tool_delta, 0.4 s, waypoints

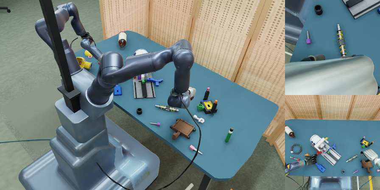R 206 866 861, -41 89 18, 42 1 91, 32, tips -11 91 121, -27 117 148, -30 77 98, -43 78 81, -58 81 72. L -84 921 1195, 100 -10 0, 10 100 1, 19, tips -3 92 114, 16 110 146, 17 78 90, 32 83 76, 51 85 69. Camera 994, 1 69 72, 100 -1 0

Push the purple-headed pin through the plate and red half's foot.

R498405608513534483498r500500500 L500500500500500500481t500500500i500500500
